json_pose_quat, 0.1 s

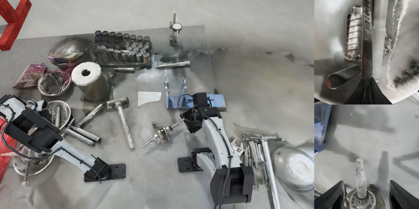R 192 -190 88, 29 24 -93, -83 -43 -37, 54. L 265 520 73, 12 -6 -99, 19 -98 8, 6. Camera -116 -34 873, 48 -2 -88, -9 -100 -2
{"right": {"position": [0.192, -0.190, 0.088], "rotation": [0.180, -0.843, 0.503, -0.062], "gripper": 0.054}, "left": {"position": [0.265, 0.520, 0.073], "rotation": [0.035, 0.993, 0.099, 0.055], "gripper": 0.006}}

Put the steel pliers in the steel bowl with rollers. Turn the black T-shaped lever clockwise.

{"right": {"position": [0.189, -0.173, 0.093], "rotation": [0.220, -0.842, 0.491, -0.034], "gripper": 0.055}, "left": {"position": [0.278, 0.530, 0.054], "rotation": [0.036, 0.991, 0.089, 0.088], "gripper": 0.000}}
